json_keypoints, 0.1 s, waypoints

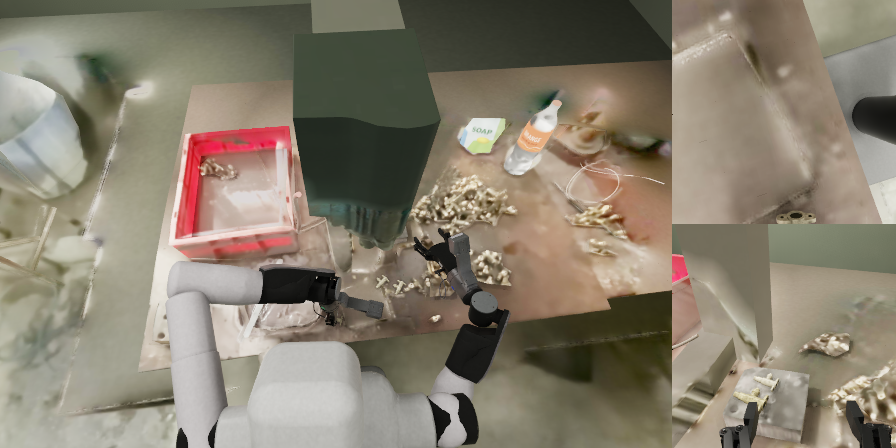R 461 -319 222, 92 27 -28, 29 -96 2, 70. L 301 -29 18, -3 -8 -100, -96 28 0, 26. Camera 14 -29 1134, 49 -2 -87, -6 -100 -1
{"right": {"points": [350.5, -351.6, 256.0, 448.2, -276.0, 221.5, 473.9, -362.6, 222.9]}, "left": {"points": [303.9, -19.4, 137.1, 278.6, -23.1, 17.6, 323.0, -35.9, 17.5]}}

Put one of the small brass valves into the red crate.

{"left": {"points": [305.1, -15.6, 180.1, 293.0, -22.1, 60.4, 312.2, -27.6, 60.4]}}
